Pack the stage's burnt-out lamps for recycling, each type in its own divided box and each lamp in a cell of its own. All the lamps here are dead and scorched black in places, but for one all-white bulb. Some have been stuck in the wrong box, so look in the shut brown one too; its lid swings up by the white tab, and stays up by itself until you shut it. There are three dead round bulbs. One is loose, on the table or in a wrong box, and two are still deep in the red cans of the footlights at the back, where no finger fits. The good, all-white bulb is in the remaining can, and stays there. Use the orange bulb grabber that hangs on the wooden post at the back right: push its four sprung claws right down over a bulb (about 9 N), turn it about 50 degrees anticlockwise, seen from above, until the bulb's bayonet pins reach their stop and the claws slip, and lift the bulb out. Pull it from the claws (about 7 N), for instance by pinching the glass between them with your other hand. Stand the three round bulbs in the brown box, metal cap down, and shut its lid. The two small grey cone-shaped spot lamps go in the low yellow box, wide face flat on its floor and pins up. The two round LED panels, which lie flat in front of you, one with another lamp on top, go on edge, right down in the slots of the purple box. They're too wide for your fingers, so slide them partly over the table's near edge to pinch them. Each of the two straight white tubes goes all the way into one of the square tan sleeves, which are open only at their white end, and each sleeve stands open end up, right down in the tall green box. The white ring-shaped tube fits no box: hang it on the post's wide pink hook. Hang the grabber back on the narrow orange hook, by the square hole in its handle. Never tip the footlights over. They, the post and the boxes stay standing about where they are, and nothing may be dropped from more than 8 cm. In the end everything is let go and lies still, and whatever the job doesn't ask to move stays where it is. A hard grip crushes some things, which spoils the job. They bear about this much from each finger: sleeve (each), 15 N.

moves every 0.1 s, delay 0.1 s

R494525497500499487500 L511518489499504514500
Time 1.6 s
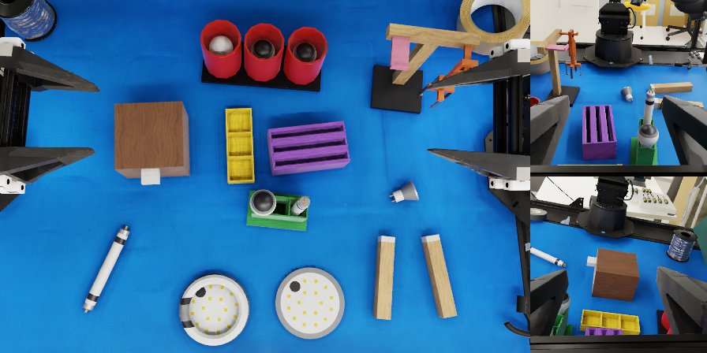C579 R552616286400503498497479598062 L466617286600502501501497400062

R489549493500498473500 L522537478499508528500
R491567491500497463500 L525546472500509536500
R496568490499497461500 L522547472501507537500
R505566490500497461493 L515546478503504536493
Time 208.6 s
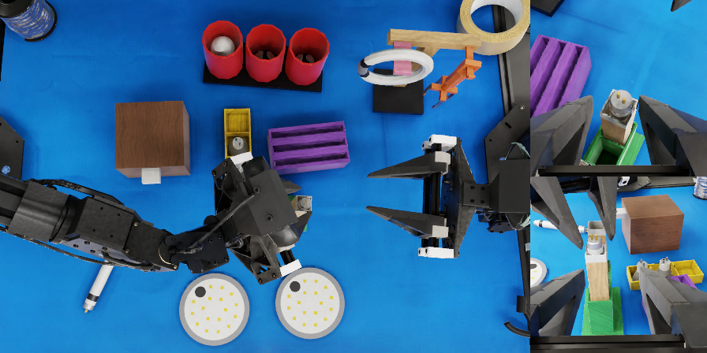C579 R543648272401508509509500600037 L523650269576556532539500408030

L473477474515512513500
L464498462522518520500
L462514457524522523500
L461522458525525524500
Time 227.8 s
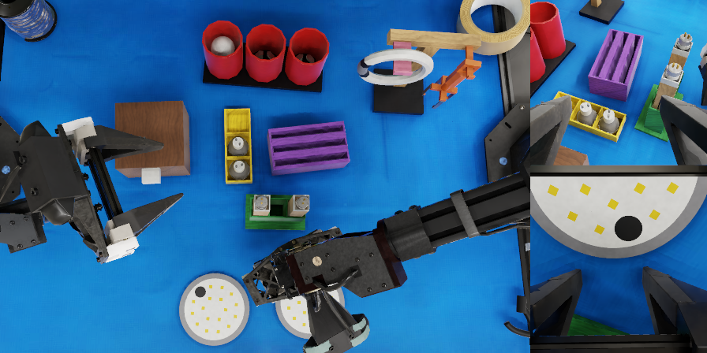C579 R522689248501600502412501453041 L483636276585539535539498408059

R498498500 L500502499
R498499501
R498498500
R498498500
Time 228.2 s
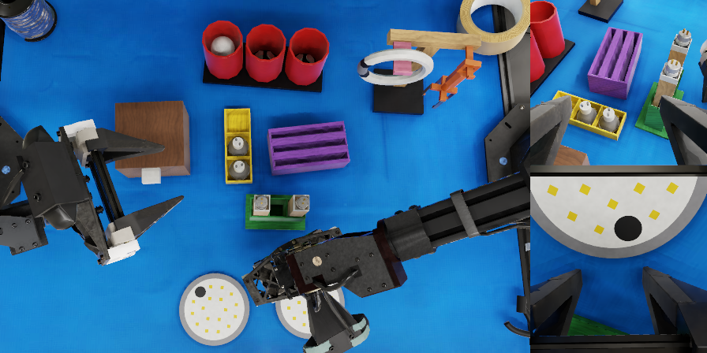C579 R522689248500600502412501453041 L483637276585539535538500408059

R498498500
hold
R499498501
R499498501
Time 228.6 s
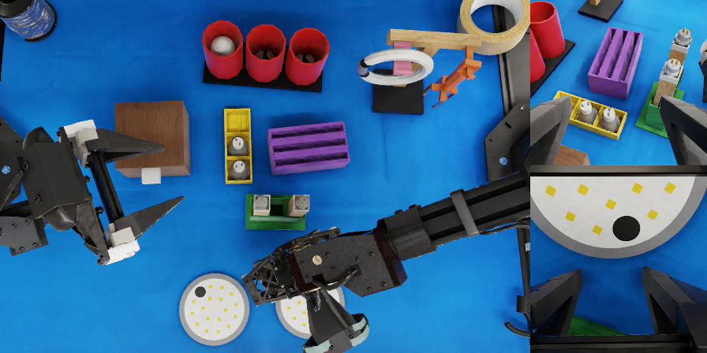C579 R522689248500600501412500453041 L483637276585539535538500408059

R499498501
hold
R501498497
R503498492500498500500
R506498484500496500500
R509498478500495500500
R514498466500491500500
R516498460500489501500
R518499459499490500500
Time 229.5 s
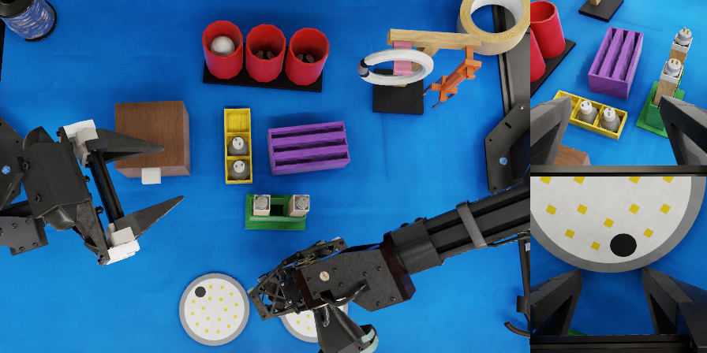C579 R526689239500600501416500445042 L483637276585539535538500408059

R519499460499490500500
R520498461499490500500
R521499462500489500500
R520498466500490500500
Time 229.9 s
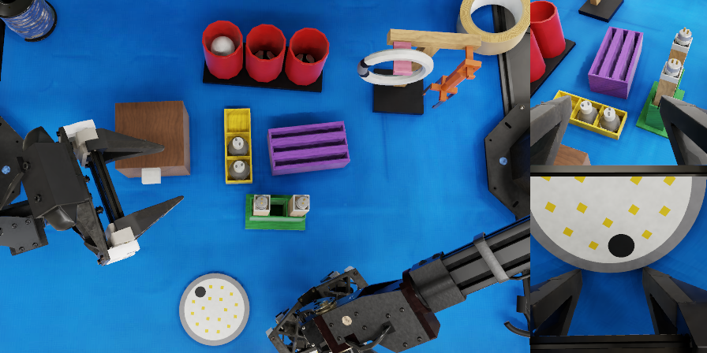C579 R531689229500600501422500437042 L483637276585539535538500408059

R519499470500492500500
R517498474499493500500
R515498477499494500500
R510498484500496500500
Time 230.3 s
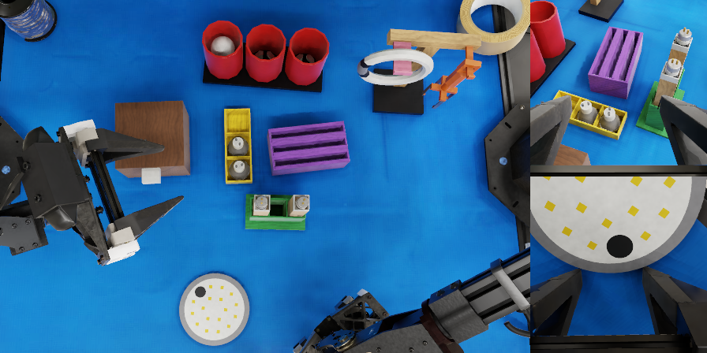C579 R537689222500600501427500431042 L483637276585539535538500408059

R507498489
R501485491498499502500
R497473490497499503500
R501452475507506503500
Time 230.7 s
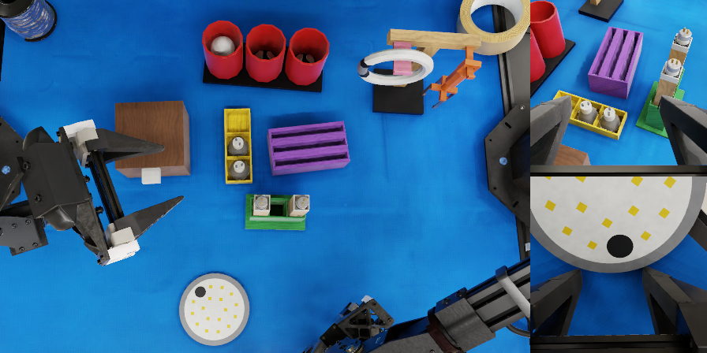C579 R538688220500600501428501430042 L483637276585539535538500408059

R505433461517513504500
R507434447526519510500
R506446441531522515500
R501460448530524525500
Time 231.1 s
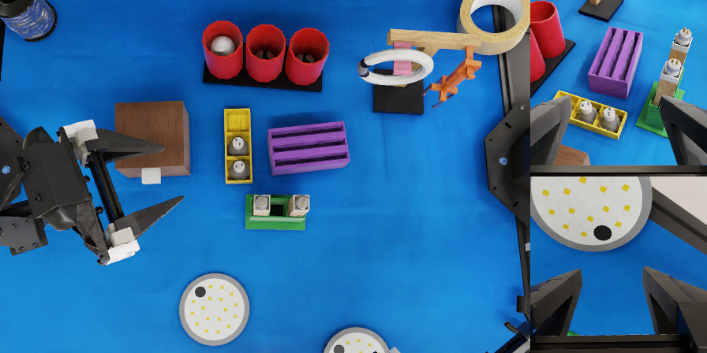C579 R539670206495596529414511450042 L483637276585539535538500408059

R498466456527523531500
R494474466522520539500
R494480473518519543500
R495489477511514547500
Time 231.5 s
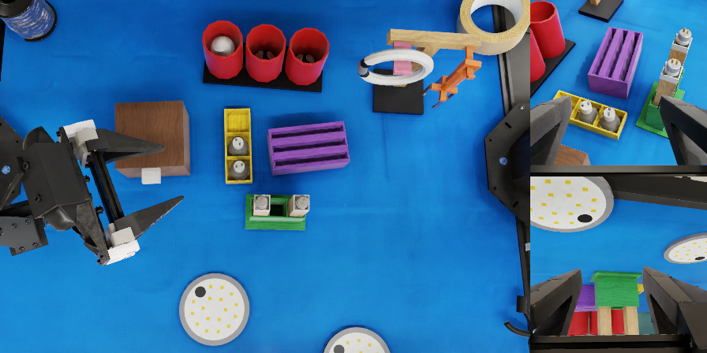C579 R538665193468571563405478476042 L483637276585539535538500408059

R498495481507511549500
R500502484502506551500
R503509487499503551500
R506517490495498550495
